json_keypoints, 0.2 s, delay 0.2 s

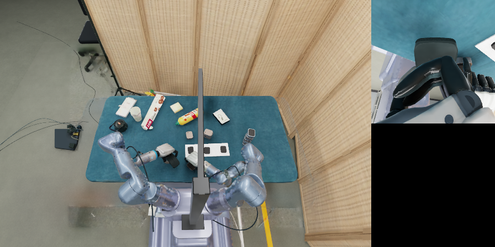R 268 1 20, -31 27 -91, 67 75 0, 70, tips -26 87 121, -39 145 132, -35 80 77, -48 80 63, -63 77 56. L 283 133 80, -43 -40 -81, 68 -73 0, 46, tips 14 95 112, 33 135 133, 34 76 83, 44 79 65, 61 78 58. Camera -173 17 1266, 52 3 -85, 4 -100 -1
{"right": {"points": [304.4, -31.6, 129.4, 237.7, -32.8, 19.9, 297.8, 34.4, 19.7], "thumb": [-26.5, 87.0, 120.8], "index": [-39.2, 145.3, 131.6], "middle": [-35.1, 80.0, 77.0], "ring": [-47.6, 80.2, 63.0], "little": [-63.3, 76.5, 56.3]}, "left": {"points": [334.7, 181.2, 177.5, 305.5, 109.0, 80.4, 260.2, 157.5, 80.6], "thumb": [13.9, 95.0, 111.9], "index": [32.9, 135.4, 133.2], "middle": [34.2, 76.1, 82.8], "ring": [43.9, 79.2, 65.3], "little": [60.8, 77.7, 58.3]}}

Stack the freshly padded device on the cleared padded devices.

{"right": {"points": [303.9, -30.6, 125.0, 242.7, -26.2, 15.5, 291.5, 29.2, 15.3], "thumb": [-25.3, 90.7, 117.6], "index": [-39.5, 140.3, 131.7]}, "left": {"points": [334.6, 180.9, 177.7, 299.4, 115.1, 80.6, 266.0, 151.0, 80.7], "thumb": [14.2, 94.4, 112.7], "index": [32.9, 135.0, 133.1]}}
